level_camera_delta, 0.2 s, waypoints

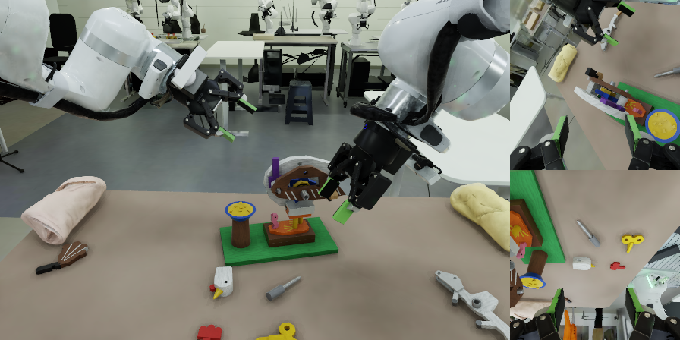R 138 341 532, -49 87 -9, 16 -1 -99, 75. L -25 246 696, 83 53 -20, -53 62 -57, 70. Camera 541, 0 45 89, 100 0 0

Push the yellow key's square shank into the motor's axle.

R477538452502502488499 L500500500500500500501
